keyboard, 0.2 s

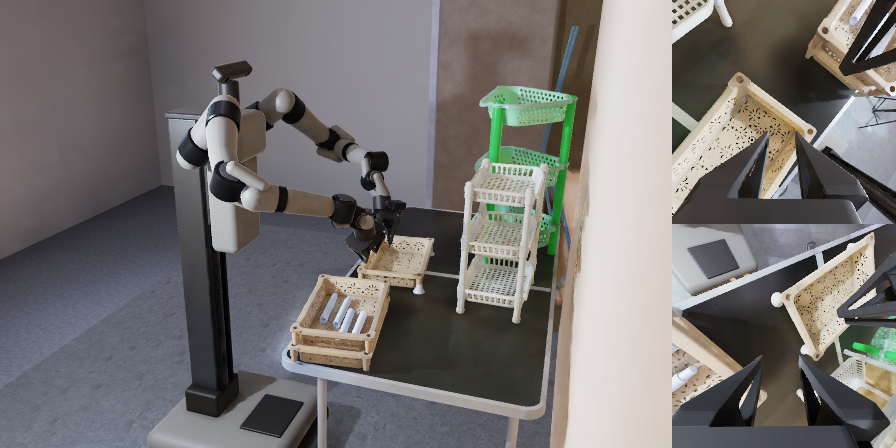R 93 698 1661, 16 88 45, 65 -44 62, 42. L 145 705 1784, 5 85 -52, -91 -17 -37, 33. Camera 842, 0 34 94, 100 0 0

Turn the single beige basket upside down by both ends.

R> d25 f9 w12 k3 q6 l2 x1 L> d13 f1 w24 i1 q5 j1 z5
